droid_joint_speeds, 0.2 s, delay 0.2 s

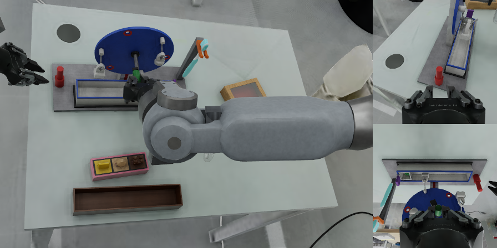R joints 25 76 -81 98 -49 -8 -70, 588 26 185, 72 2 -70, -4 100 -1, 14. L joints 8 -50 35 -45 -25 11 64, 657 215 65, 23 -61 -76, -94 -35 0, 29. Camera 161 195 880, 40 -33 -86, -13 -94 31

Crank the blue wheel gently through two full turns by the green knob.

[-0.09, 0.09, -0.04, -0.10, -0.05, -0.05, 0.02, 1.00, 0.00, 0.00, 0.00, 0.00, 0.00, 0.00, 0.00, 0.72]
